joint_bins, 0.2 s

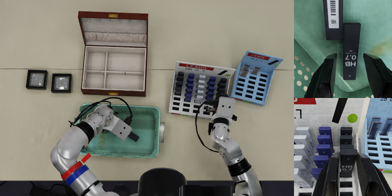R joints -26 -46 15 -16 64 32 -44, 378 -204 109, 93 -13 -36, -14 -99 1, 19. L joints -92 62 -108 5 -13 4 -56, 285 174 25, 0 -2 -100, -85 53 -1, 34. Camera 1 35 1367, 28 1 -96, 3 -100 0

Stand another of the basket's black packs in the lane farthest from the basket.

130 130 130 131 123 124 131 19 130 126 128 131 128 127 129 107
